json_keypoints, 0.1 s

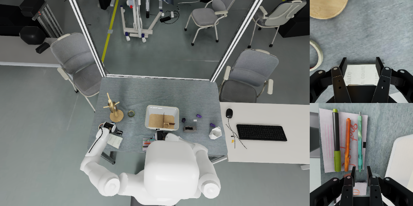R 330 -15 65, 18 5 -98, 98 8 19, 26. L 386 319 43, 12 -5 -99, -35 -94 0, 61. Camera -19 35 1291, 48 -2 -88, 0 -100 2
{"right": {"points": [308.0, -20.7, 183.0, 307.6, -16.5, 60.9, 352.4, -13.0, 69.5]}, "left": {"points": [370.6, 324.0, 162.2, 371.5, 280.7, 43.2, 399.7, 356.5, 43.3]}}

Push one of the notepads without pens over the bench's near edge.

{"right": {"points": [308.1, -20.9, 183.0, 307.8, -16.7, 60.9, 352.6, -13.2, 69.5]}, "left": {"points": [370.5, 319.4, 148.3, 370.3, 276.6, 29.3, 402.3, 349.5, 29.7]}}
